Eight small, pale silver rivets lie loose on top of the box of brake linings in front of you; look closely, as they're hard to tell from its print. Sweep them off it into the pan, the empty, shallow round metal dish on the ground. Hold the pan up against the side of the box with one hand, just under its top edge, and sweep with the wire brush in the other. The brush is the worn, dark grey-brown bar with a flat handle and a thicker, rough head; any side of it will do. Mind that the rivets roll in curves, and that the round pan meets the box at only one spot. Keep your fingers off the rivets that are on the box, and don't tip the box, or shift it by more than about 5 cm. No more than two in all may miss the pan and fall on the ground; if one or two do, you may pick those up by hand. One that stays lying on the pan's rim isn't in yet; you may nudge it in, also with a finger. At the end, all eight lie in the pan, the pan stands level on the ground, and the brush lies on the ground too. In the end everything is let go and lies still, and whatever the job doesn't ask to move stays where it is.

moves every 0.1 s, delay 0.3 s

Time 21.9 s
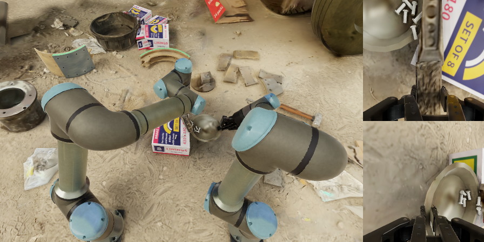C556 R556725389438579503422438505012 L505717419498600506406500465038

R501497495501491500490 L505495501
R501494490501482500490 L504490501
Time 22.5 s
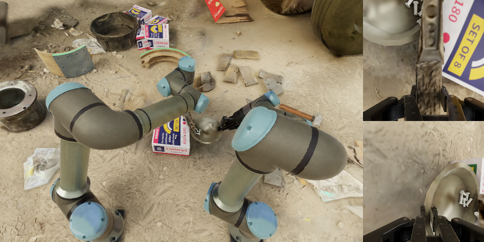C556 R556723386438579493422438491012 L508715420498600505406500465038

hold
hold
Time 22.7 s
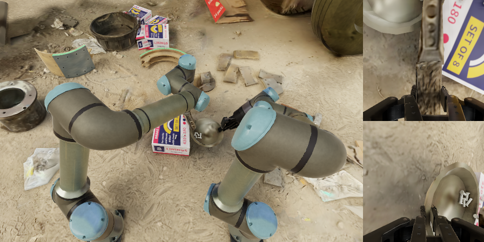C556 R556722384440579486424438480012 L508712420498600505406500465038

hold
hold
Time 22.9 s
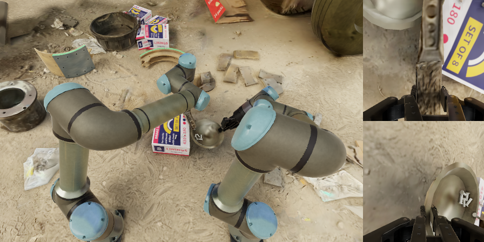C556 R556722384440579485424438480012 L508712420498600505406500465038

hold
hold
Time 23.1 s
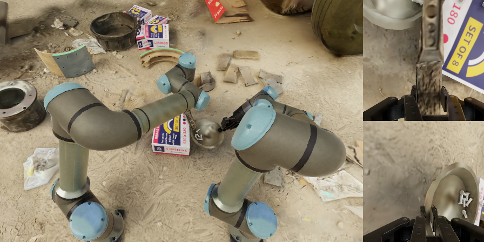C556 R556722384440579485424438480012 L508712420498600505406500465038

L493499496500503500490
L476499485500509500490
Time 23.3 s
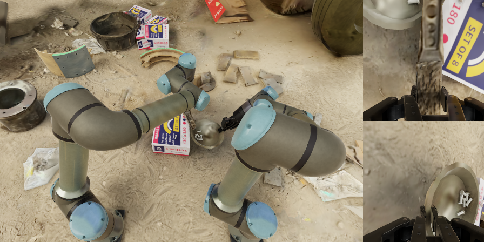C556 R556722384440579485424438480012 L508712420498600505406500465038

L456499471500516500490
L442501462500519500490
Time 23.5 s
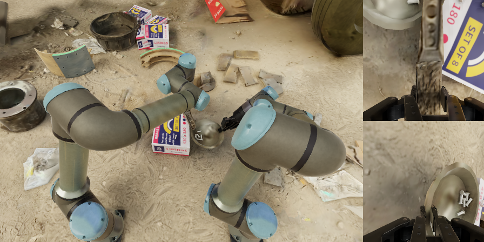C556 R556722384440578485424438480012 L508712419498600505406500465038

L444502461500518500490
L459503471500513500490
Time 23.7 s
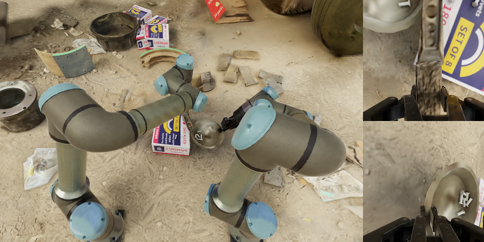C556 R556722384440578485424438480012 L501712415498600506403500474038

L480502485500507500490
L495501497
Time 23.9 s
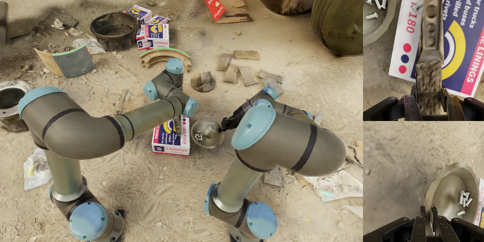C556 R556722384440578485424438480012 L488712407499600506401500488038

hold
hold
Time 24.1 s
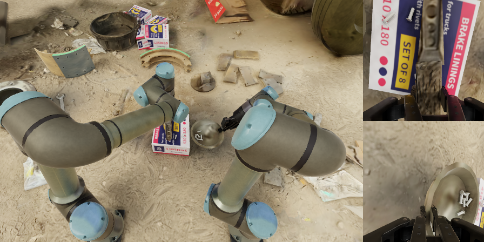C556 R556722384440578485424438480012 L485712404499600506400500492038

hold
R500501498
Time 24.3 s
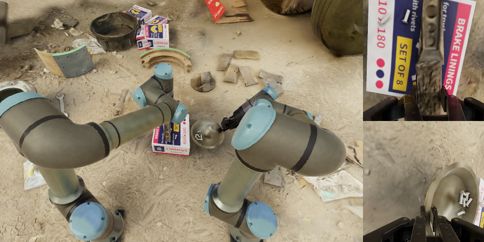C556 R556722383440578485424438480012 L485712404499600506400500492038

R500502496
R500503495
R500502495
R500502495 L502505500
R500502495 L503511499
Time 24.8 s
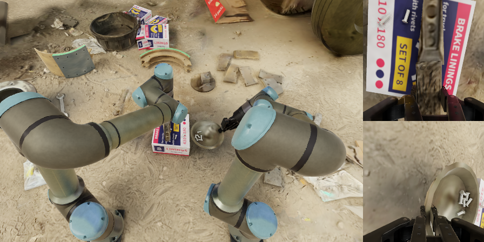C556 R556723383440578485424438480012 L485712404499600506400500492038

R500502496 L506514499501500500490
R500502497 L508515498
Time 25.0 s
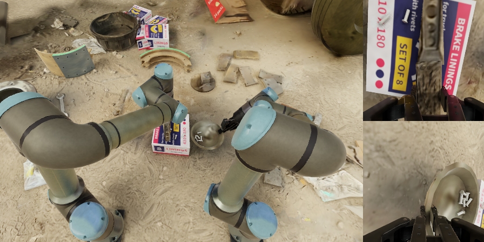C556 R556723382440578485424438480012 L485713405499600506400500492038

R500501497 L512509499
R501501497 L514506499
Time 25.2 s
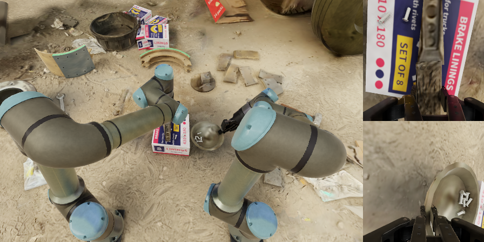C556 R556724381440578485424438480012 L486715405500600506400500492038

R500501497 L516501500
R500502497 L517501500
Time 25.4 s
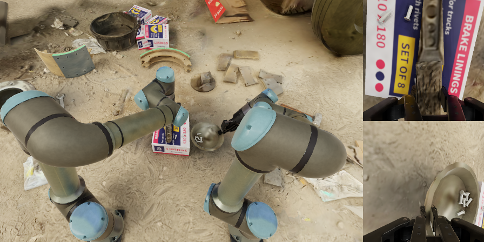C556 R556724381440578485424438480012 L487717404500600507400500492038

R500501497 L517500500
R500501497 L517500500
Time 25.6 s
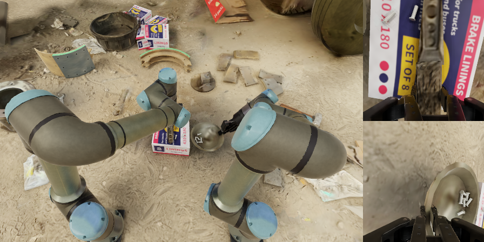C556 R556724380440578485424438480012 L490718404500600507400500492038

R500501498 L517500500
R500501498500499500490 L517500500
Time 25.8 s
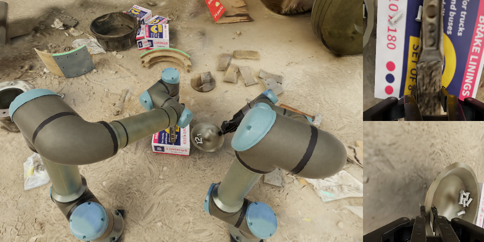C556 R556724380440578485424438480012 L493718404500600507400500492038

R500501498 L517500500
R499501497 L516500500
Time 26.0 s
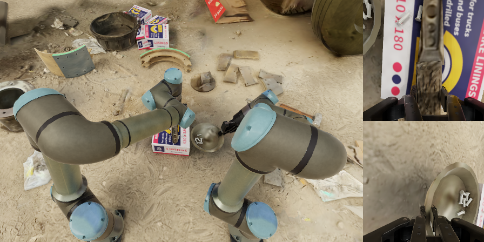C556 R556725379440578485424438480012 L497718404500600507400500492038

R498501498 L516500500
R498501498 L516501499
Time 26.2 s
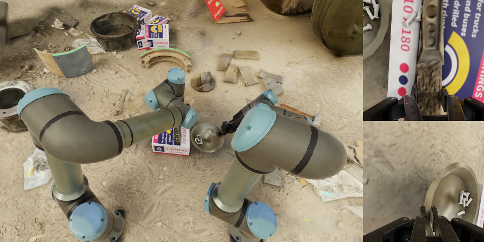C556 R556725379440578484424438479012 L500717404500600507400500492038

R497500499 L517500500
R497500499 L517500500
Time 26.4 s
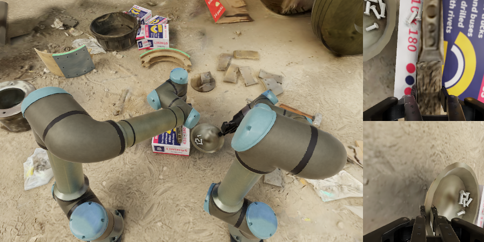C556 R556725379440578484424438479012 L502717404500600507400500492038

R497500499 L517500500
L516500500
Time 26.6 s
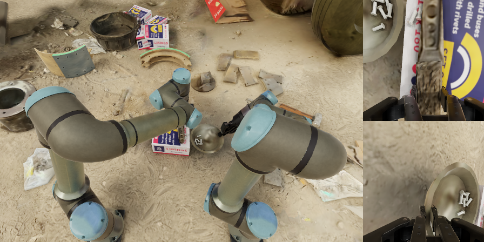C556 R556725378440578484424438479012 L504718404500600507400500492038

L511500500
L510500500
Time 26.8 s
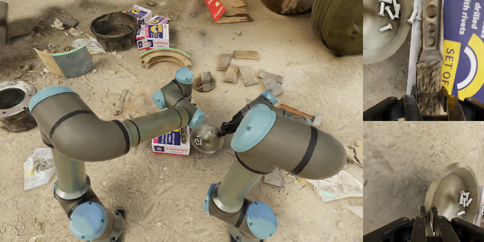C556 R555725378440578484424438479012 L507717404500600507400500492038

L510501499
L511500499
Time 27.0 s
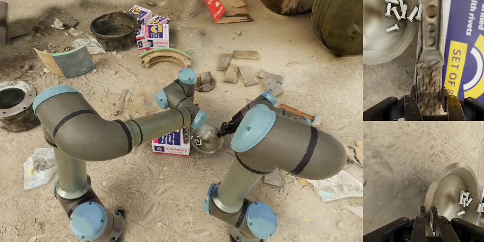C556 R555725378440578484424438479012 L510717404500600507400500492038

L510500500
L509499500
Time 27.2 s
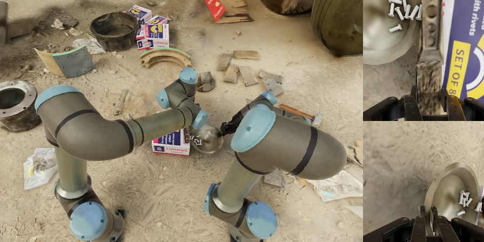C556 R555725378440578484424438479012 L512718404500600507400500492038

L509499500
L508499499
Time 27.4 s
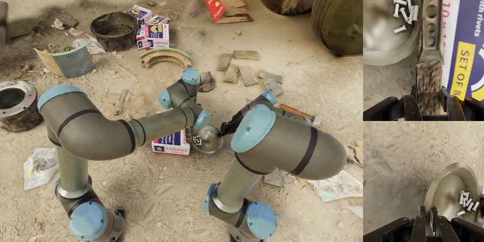C556 R555725378440578484424438479012 L513717404500600507400500492038

R505497501 L506494500
R509494501 L505489500
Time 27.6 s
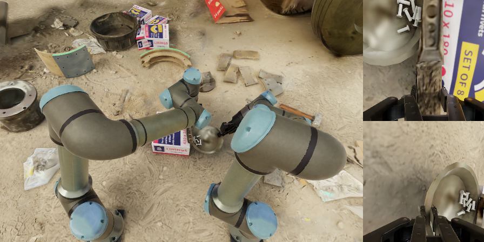C556 R555725378440578484424438479012 L515717404500600507400500492038

R513491501 L503484500
R514491500 L502482499
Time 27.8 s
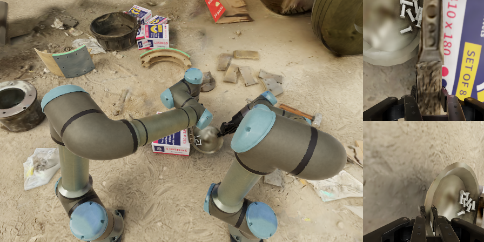C556 R555725378440578484424438479012 L516717404499600507400500492038

R510494500 L501488499
R505497500 L501494500
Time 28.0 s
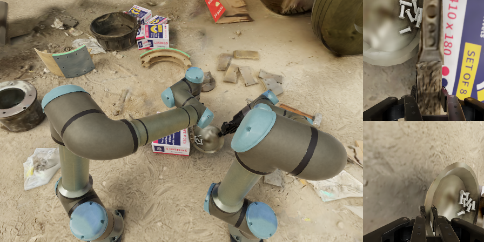C556 R557724378440578484424438479012 L516715404499600506400500492038

L501498500
hold
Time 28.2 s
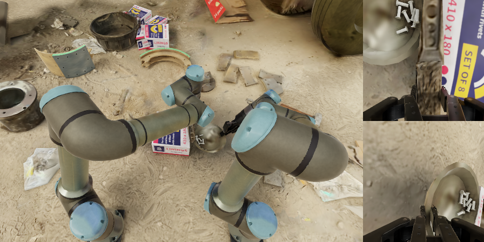C556 R559722378440578484424438479012 L516712404499600506400500492038

hold
hold
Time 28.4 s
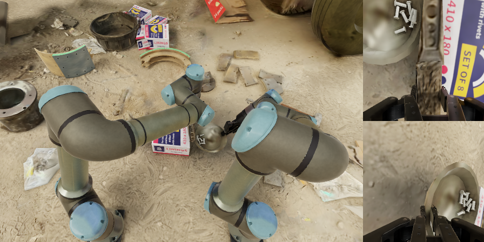C556 R560722378440578484424438479012 L516712404499600507400500492038

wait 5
L497500502
L487501507501502500490
L472502515500504500490
L455503523499506501490
L442504527498507501490
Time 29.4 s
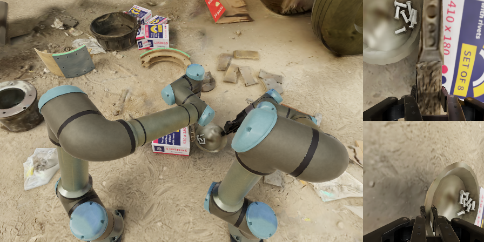C556 R560722378440578484424438479012 L516711405500600507400500492038

L430505529498508501490
L420506529498510501490
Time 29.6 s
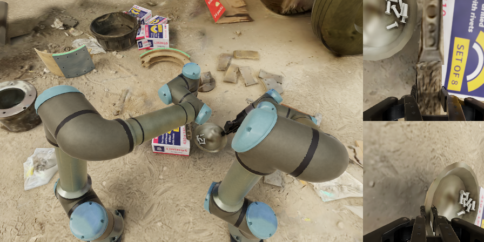C556 R560722378440578484424438479012 L509712408500600507400500496038

L412505528498511501490
L407505524498512501490
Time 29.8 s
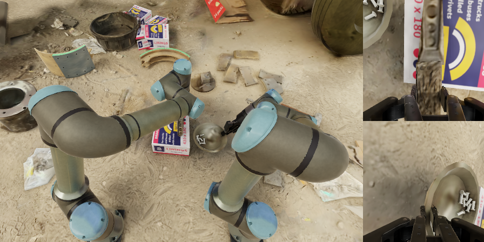C556 R560722378440578484424438479012 L497712414499600506400499501038

L404506519498511500490
L404506513498511500490
